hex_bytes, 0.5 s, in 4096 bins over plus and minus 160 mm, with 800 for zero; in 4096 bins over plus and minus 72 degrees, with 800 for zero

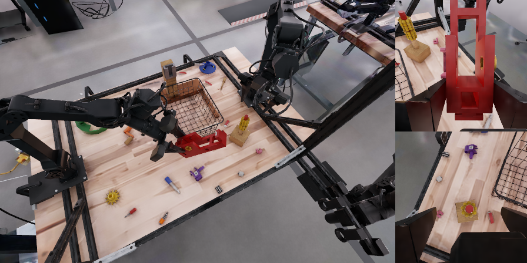R 202 535 416, -31 88 -37, -73 3 68, 80. L -45 560 274, 80 57 -19, -14 -13 -98, 48. Camera 774, 1 87 50, 100 -1 0

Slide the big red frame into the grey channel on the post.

9928819308B28B1B450008058007FF800800800F2A
